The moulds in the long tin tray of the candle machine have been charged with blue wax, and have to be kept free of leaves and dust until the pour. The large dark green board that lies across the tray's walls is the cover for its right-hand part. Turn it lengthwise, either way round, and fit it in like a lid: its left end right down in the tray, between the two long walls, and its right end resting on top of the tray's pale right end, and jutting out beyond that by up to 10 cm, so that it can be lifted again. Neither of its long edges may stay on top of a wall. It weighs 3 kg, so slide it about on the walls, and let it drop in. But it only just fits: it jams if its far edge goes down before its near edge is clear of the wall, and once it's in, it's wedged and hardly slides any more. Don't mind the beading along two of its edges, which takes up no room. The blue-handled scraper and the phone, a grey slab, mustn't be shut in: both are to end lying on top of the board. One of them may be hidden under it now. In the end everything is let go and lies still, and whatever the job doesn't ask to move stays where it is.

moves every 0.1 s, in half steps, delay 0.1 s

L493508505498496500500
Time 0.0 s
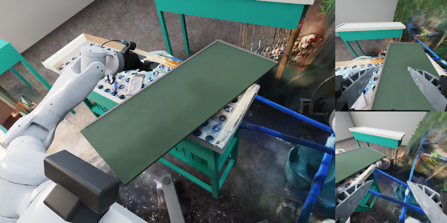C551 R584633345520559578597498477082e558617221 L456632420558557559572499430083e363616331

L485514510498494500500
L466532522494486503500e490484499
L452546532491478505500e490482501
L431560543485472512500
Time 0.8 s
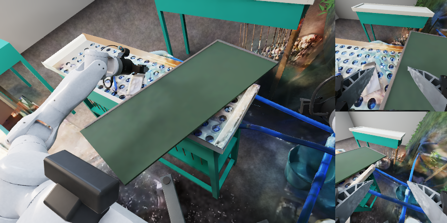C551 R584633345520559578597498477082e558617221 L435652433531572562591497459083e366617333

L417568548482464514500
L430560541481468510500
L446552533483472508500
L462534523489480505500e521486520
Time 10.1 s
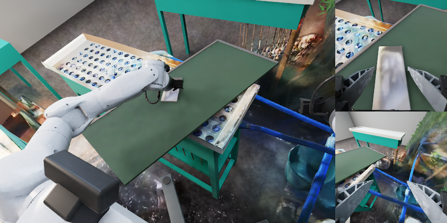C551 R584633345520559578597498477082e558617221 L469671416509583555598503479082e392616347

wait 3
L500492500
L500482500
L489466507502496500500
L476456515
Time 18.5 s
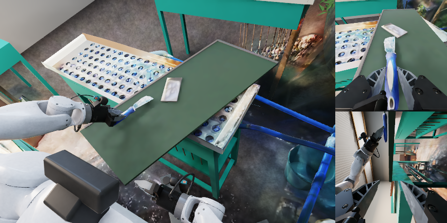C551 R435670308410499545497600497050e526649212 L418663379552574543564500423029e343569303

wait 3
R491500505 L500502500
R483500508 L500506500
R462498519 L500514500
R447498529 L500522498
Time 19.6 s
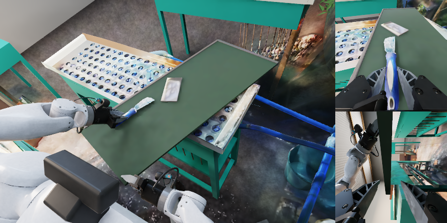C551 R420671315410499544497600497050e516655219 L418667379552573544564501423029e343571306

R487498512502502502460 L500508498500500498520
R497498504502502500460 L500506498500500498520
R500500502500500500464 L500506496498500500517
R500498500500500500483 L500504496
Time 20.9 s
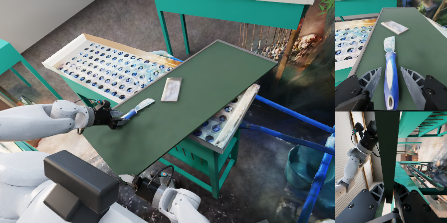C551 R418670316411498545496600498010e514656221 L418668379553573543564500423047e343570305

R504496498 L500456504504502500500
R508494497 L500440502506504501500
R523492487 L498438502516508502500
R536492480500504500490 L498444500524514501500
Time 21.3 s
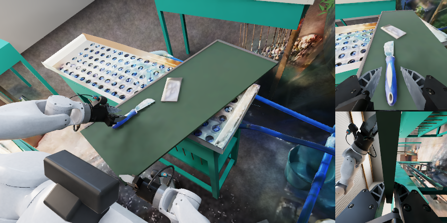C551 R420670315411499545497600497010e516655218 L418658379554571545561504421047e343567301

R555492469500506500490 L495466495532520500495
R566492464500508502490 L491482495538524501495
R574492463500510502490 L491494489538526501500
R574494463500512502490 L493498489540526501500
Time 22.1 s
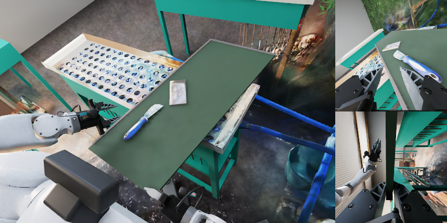C551 R447671302420499560498600498010e531639201 L418653376574541553527553420043e343566299

R579494472500520502490 L503510492540528499500
R579494472500520502490 L505510493540528497500
R579494474500522500490 L509514495540530497500
R580494476500524500490 L509518495538530497500
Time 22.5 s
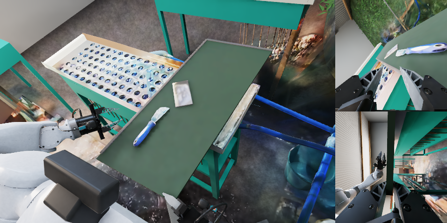C551 R463671297430500572497600497010e537628194 L419655374586525545512576436043e342574304

R580494478500526500490 L511524495538530497500
R578496480500526500490 L513532494540530497500
R569494484500522500490 L517538494540530497500
R561494487500520500490 L519542494540532497500
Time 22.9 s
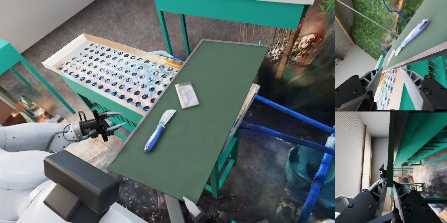C551 R479671294445501583497600497010e541619190 L422660372595512530501591459043e344585313

R541494491500514500490 L521544493540532497500
R524492495502508502490 L522544495538532497500
R510492499 L519540494534528498500
R504492500 L516536496530524498500
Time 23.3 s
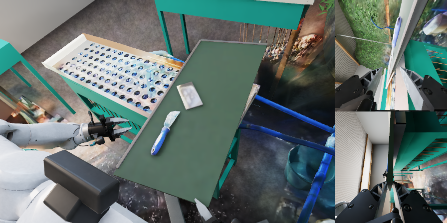C551 R485672292451501587497600497010e543615190 L426668370599504510497599487043e350597323

R500492502 L512526497520518500500
R500492502 L508516501512510499500
R500492502 L504504501506504499500
R500492502
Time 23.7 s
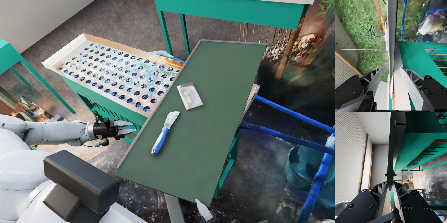C551 R485672292451501587497600497010e543615189 L428672369600503501497600497043e354603327

R500492502
R500492500
R500492500
R498494500
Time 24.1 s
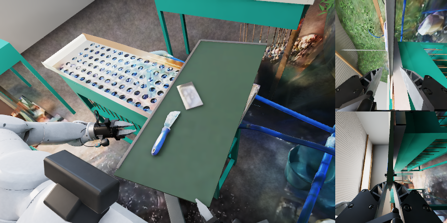C551 R485671292451501587497600497010e543615190 L428672369600503501497600498043e354603327

R498494502
R498494502
R498494502
R498494502 L508500501
R498496502 L516502500
R498496502 L538500501
L559500501
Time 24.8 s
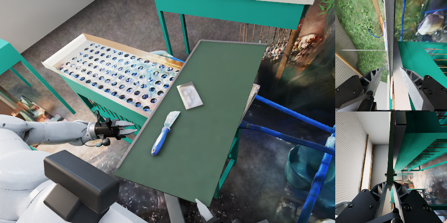C551 R485671292451501587497600497010e543615190 L431672369600504502496600498043e354603327

L572496499
L576498499
L572498499
L568498498
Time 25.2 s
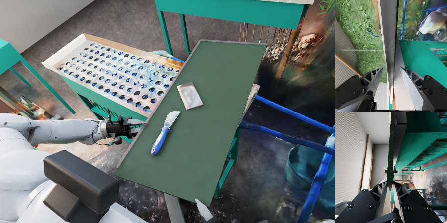C551 R485671292451500587497600498010e543615190 L445673370600504502496600498043e357605329

L548498498
L534498498
L514500500500500498460
L506498499500500498460
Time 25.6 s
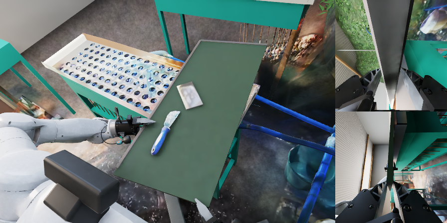C551 R485671292451500587497600498010e543615190 L452672369600503501497600498029e358607331

L500500500500500500472
L500500500500500500491
L500500500498500500491
L500500500498500500491
hold
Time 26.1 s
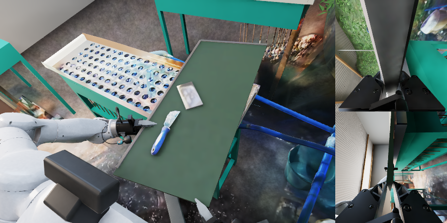C551 R485671292451500587496600498010e543615190 L452672369600503501497600497011e359607331

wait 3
L500498500
L500496500
R504500503 L498492502500498498491
R511502509 L496490502
R523502521500504498490 L491488505502494500491
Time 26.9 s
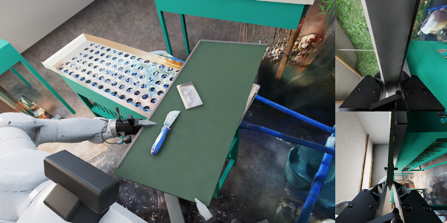C551 R485671293451500587496600498010e543615190 L452672370600504502497600497011e358606330

R534504534500506498490 L485486508502490500490
R550506550500508498490 L479486509502486498491
R562508559500510496490 L477490507500486498490
R571510566499512494490 L478490505500484496490
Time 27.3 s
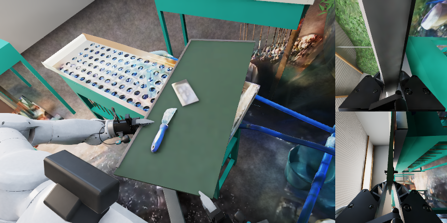C551 R491671301453500588495600498010e542618191 L449671372599505511495600497011e355604328

R571508568500512496490 L482490502500484496490
R571508570500512496490 L486492498500484498490
R573508570500512496490 L489492495502484498490
R573506572500510496490 L495490491500484496490
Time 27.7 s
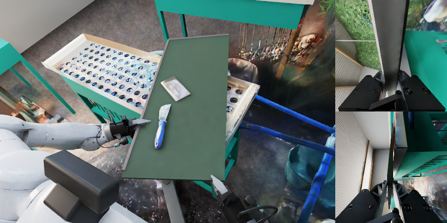C551 R502672313459501591495600497010e541624195 L445671373597505524496600498011e353602326

R573506572500510496490 L499490488500484496490
R575506571501512496490 L504492483500486498490
R575506571502512498490 L508492481500486498490
R573504572500512498490 L513490478501486496490
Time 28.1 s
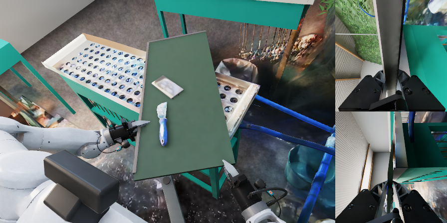C551 R514673326463501593496600497010e540631201 L445671372593506536495600497011e351600324

R575502573500512498490 L517490474501486496490
R575500571500512498490 L522490469500486496490
R575500569502514498490 L526488467500486496490
R573500568502512498490 L532488462501486496491
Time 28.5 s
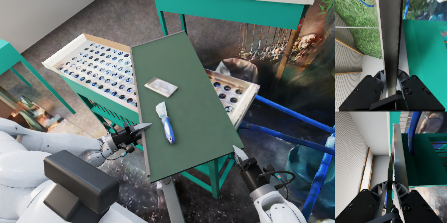C551 R525674339468502595496600497010e539637209 L447671369587506548495600497011e351601324

R571500568500512498490 L535490459501486496491
R569500566500512498490 L541490457499488494491
R564500561502512498490 L543490454499490494491
R557500555500510500490 L543492454499490494491
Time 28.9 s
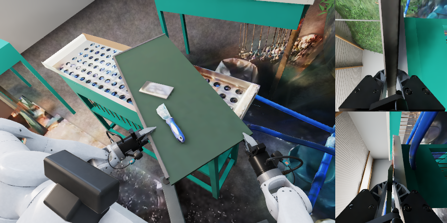C551 R536675351474502597497600497010e539642219 L453672364581506559495600497011e353605325

R553502552500510500490 L545494454500490496491
R548502545500508500490 L543494456500492496491
R541502539500508500490 L541494457499494494490
R534500534500506500490 L538494461500494496491
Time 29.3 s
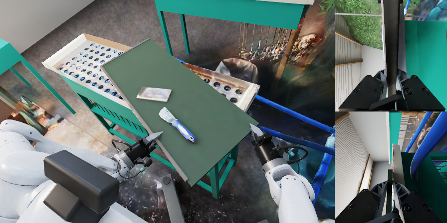C551 R543676360478502598496600497010e538644227 L459673358575506566495600497011e357612326

R532502528500506500490 L536494463500494496490
R529504525500506500490 L534492468499496494490
R525504523 L532492468501496494490
R523504519498504500490 L530492468501496496490
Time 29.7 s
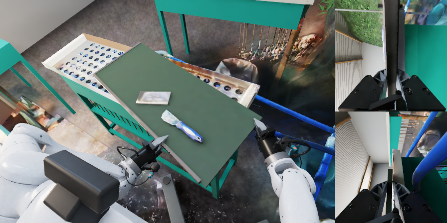C551 R548676364481502598496600498010e538645232 L464673354571506570495600497011e361619327

R522504517498506500490 L530494468500498496490
R520504518 L528494468498496496490
R520504518 L530494466
R518504516498504500490 L528494466498498496490
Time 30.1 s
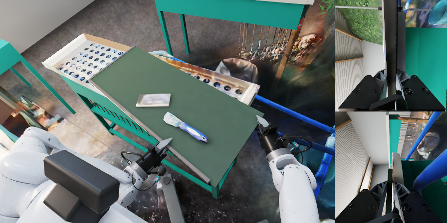C551 R551676368483502599496600497010e537645236 L468673350568505573495600497011e365625326

R516504514 L526496469500498496491e512536480
R514504512 L523498471500498496491e507532479
R509506509500502500490 L517498476
R507506505 L512498482
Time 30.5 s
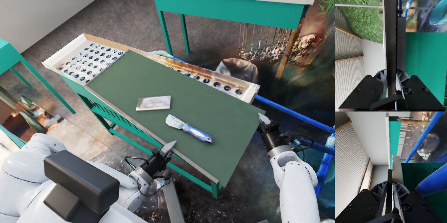C551 R553676370485502599496600497010e537645239 L471673347566505575496600497011e367630324

R504506503 L508498485
R504506501 L508498487e496510486
R504506501 L506498487e497508488
R502506500 L504498487
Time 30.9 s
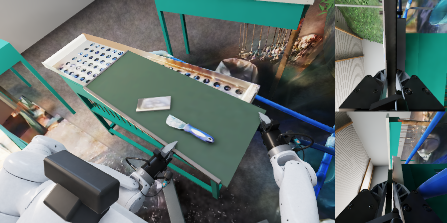C551 R554676370485502599496600498010e537646239 L472673347566504575496600498011e367631323

R502506500 L504498487
R502506500 L504498487
R502506500 L504498487
R502506500 L504498487
R502506500 L504498487
R502506500498502500524 L504498487498502498525
R502506500498502500524 L504498487498502498525
R502510498496500500518 L503498492500500500519
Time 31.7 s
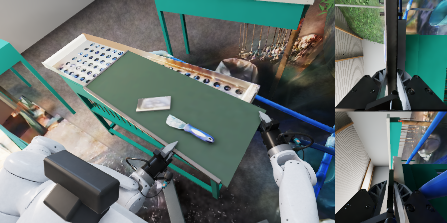C551 R553674371485500599496600499031e537646240 L472673346566505575497600497032e366631322

R503520494
R503516494 Le505500505
R503510496 Le505496509
R501508496 Le505496509
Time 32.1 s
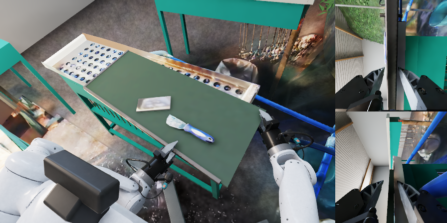C551 R554676371485502599496600498033e537645239 L472673345566505575497600497034e366632321

R501506490 L495500495e498498502
R500502482 L488500487e493498495
R501500462 L473498473
R505498445 L457500465496498500500e466488472
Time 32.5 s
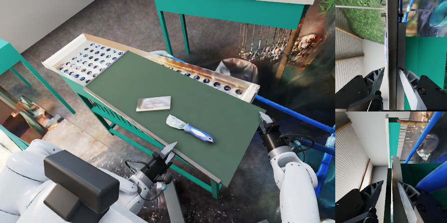C551 R553676367485502599495600497033e538645235 L470672342566504575497600498034e363631319

R507500423 L441502477491496505500
R507498410 L429502493487494510500
R500500403 L419500526484488514500
R492502400 L414500551478486517500
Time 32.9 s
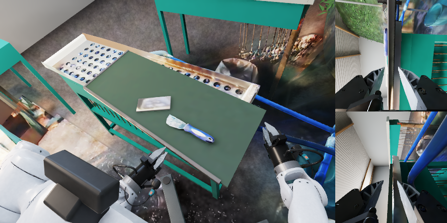C551 R554675351486502599495600498033e539641220 L456673341562515577491599487034e355621317

R471502397 L412494569478486517500
R457502394 L411494575480486517500
R437502393 L409492582486488514500
R426502390 L406490584491492511500
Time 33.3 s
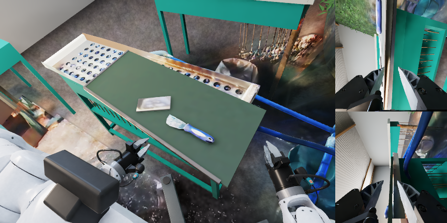C551 R547674331486501599496600498033e540632203 L438674355551535579483594470034e348601318

R420502389 L402492587497496506466
R420502389 L398494589500500504466
R421504395494498499500 L394496590502500504480
R419504401490498497500 L392496590505500505500
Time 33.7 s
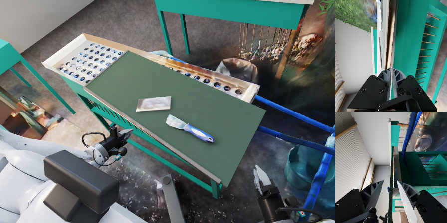C551 R532673310487502599497600498033e541619191 L419673372550538578483593467000e346583317

R423504415481496496500 L394496590
R427504426475496497500e532412494 L394496590
R429504448471496495466e536422512 L394496590
R429506462469496494466 L394498588
